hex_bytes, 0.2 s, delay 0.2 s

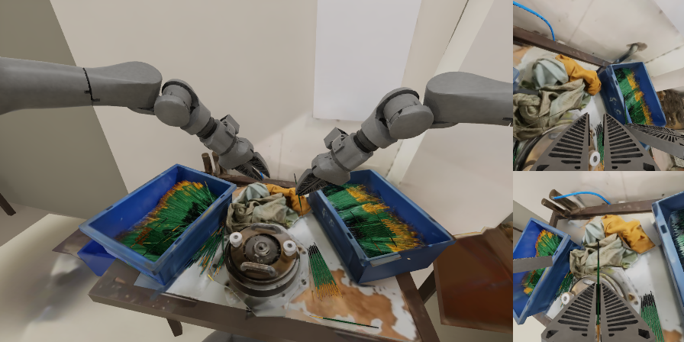R 140 392 512, -44 84 33, 90 43 10, 4. L 27 362 555, 59 75 31, 81 -55 -20, 23. Base. Camera 636, 1 53 85, 100 -2 0

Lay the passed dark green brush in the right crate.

7FE9037987A77CD7D8FFF8068067ED800800800CBF800800800
